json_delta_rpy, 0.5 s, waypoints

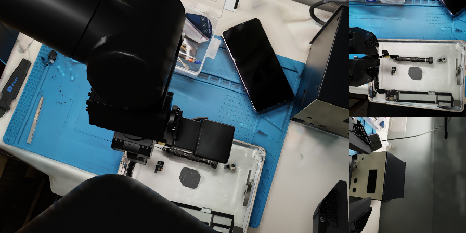R 268 -226 211, 95 14 -27, 15 -99 2, 82. L 242 97 59, 1 0 -100, -100 -7 -1, 9. Camera 154 16 838, 17 6 -98, 31 -95 0

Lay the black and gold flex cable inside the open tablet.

{"left": {"position": {"x": -25.7, "y": -35.7, "z": -7.4}, "rotation": {"roll": 0.0, "pitch": 0.4, "yaw": -0.6}, "grip": 0.07}}
